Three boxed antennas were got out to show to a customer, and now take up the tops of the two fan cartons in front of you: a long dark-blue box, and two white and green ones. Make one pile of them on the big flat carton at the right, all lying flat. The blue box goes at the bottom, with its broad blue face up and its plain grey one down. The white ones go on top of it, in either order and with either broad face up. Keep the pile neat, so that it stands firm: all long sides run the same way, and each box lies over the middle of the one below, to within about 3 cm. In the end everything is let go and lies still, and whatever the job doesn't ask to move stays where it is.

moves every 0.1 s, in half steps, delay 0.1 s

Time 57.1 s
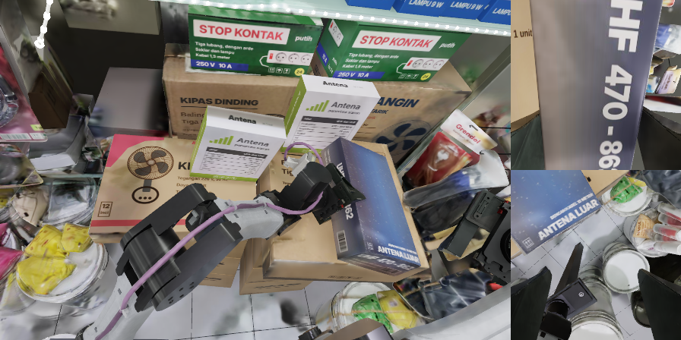C554 R603601287533584544581498442086 L581642334584533543534406506075

L519426544522488481490
L519424544522488481490
L517424545522488481490
L517426545522488483490
L517426545522488483490
L517426545522488483490
L525430559528482482490
L535436571534474480490
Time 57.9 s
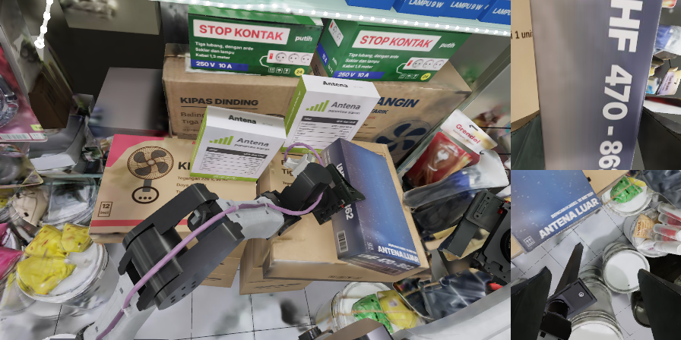C554 R603601287533584544581498442086 L582643335584533544533406506075

L530456568531474485490
L520484561527476492490
L510504549520480496490
L506512542518484497490
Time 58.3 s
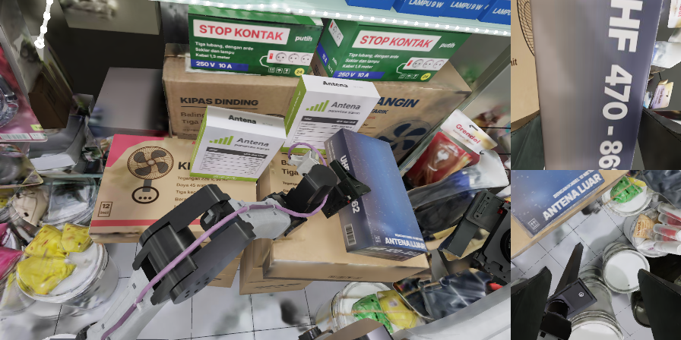C554 R603601287533584544581498442086 L586643340581525552529404501075

L504508534516488498490
L502502530516490498490
L501496527515492508514
L501500525512492519508
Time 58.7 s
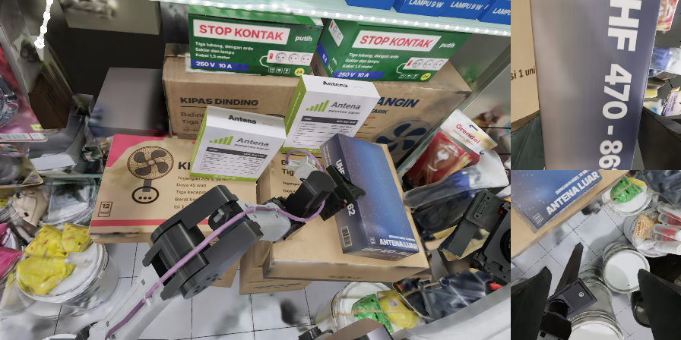C554 R603601287533584544581498442086 L586648341580526554530405501075

L486498523511492524511
L467494522513492523500
L452490520515492516500
L440484521518492512500
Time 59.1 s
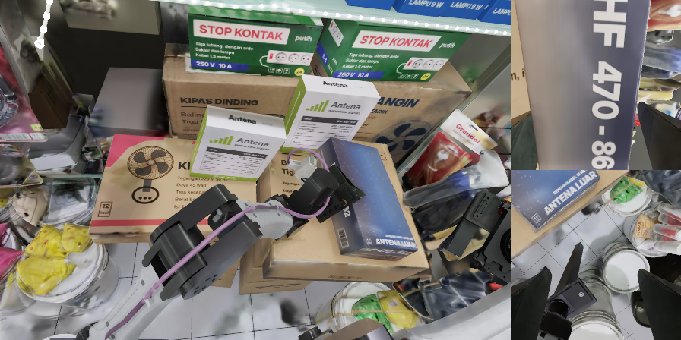C554 R603601287533584544581498442086 L585651341578535553539408503087

L435496519515492510500
L432516524512492511500
L437526526510492514500
L443524525510492514500
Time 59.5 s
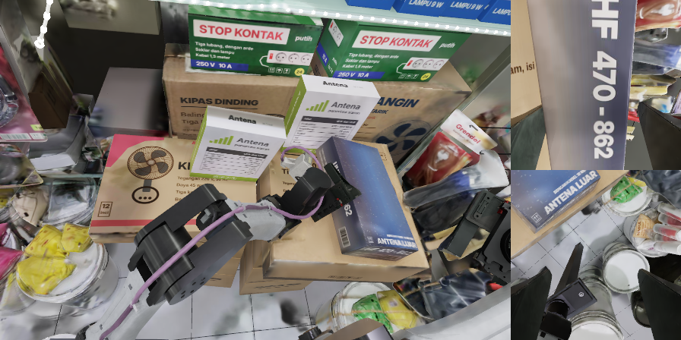C554 R603601287533584544581498442086 L580649340577533554539408501087

L448514523512492511500
L452506522511494509500
L454502521511494509500
L454504521511494509500
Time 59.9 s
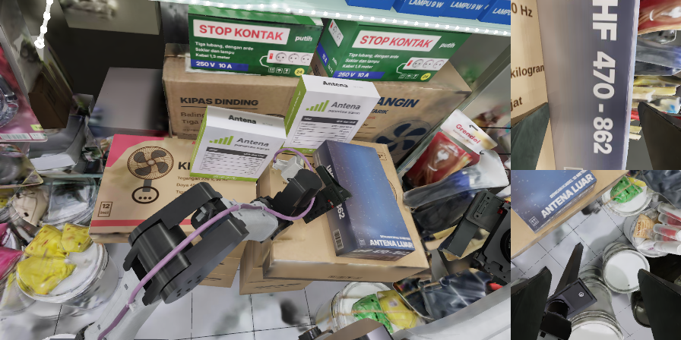C554 R603601287533584544581498442086 L576652340576535554541409502087

L454506521511494509500
L456508521511494509500
L460512520509494510500
L463540515504494515500
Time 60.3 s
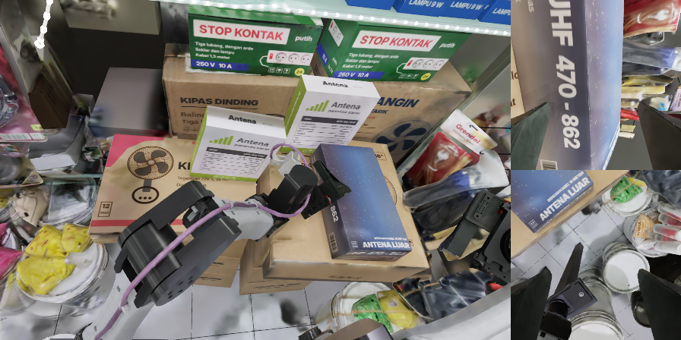C554 R603601287533584544581498442086 L574646341578530556537407499087

L463564510502494520500
L466568512500494521500
L466564512502494520500
L466562514502494520500
